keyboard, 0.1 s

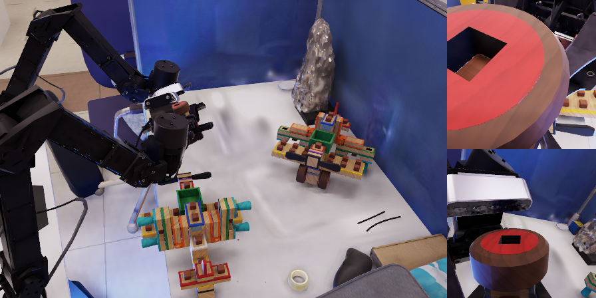R -94 557 799, 8 14 99, 94 -35 -3, 31. L -87 603 797, 46 11 -88, -88 16 -44, 51. Camera 740, 0 63 78, 100 0 0

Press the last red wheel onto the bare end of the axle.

R> x31 L> x41
